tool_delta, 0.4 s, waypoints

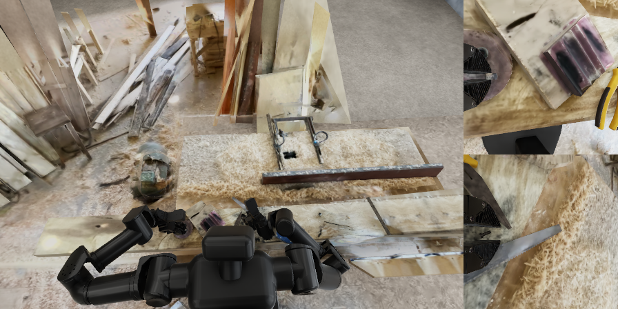R 42 1297 498, -30 79 54, 88 0 48, 16. L -279 1290 419, 41 91 3, 5 1 -100, 7. Camera 1317, -2 83 56, 100 3 0

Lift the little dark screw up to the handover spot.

R496500501500499501484 L500501501500500500515
